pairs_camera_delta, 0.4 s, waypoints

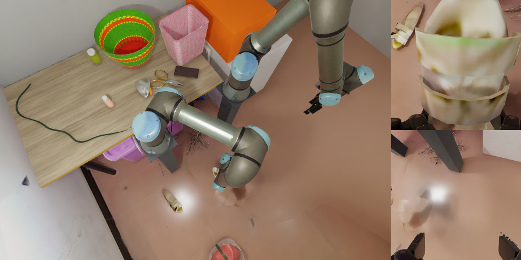R 637 -125 1111, -28 38 88, 58 -67 47, 88. L 204 347 1425, -34 39 86, 34 -80 50, 68. Camera 1777, 0 -34 -94

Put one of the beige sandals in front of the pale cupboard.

R: position x=+0 y=+0 z=+0 rotation rx=+0.0 ry=+0.0 rz=+0.0 | L: position x=+43 y=-119 z=-4 rotation rx=-12.1 ry=+8.6 rz=+6.5 grip=-40
